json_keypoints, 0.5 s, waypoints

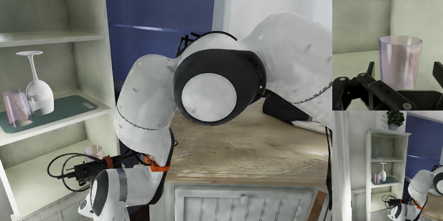R 732 146 -2, 91 -41 -1, -41 -91 0, 86. Camera 87 479 496, 61 -68 -40, -74 -67 0
{"arm": {"points": [622.3, 194.4, -1.7, 753.4, 193.8, -2.3, 710.5, 97.4, -2.6]}}

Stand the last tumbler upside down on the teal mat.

{"arm": {"points": [647.3, 188.5, -13.7, 778.3, 188.6, -14.1, 736.2, 92.3, -13.3]}}
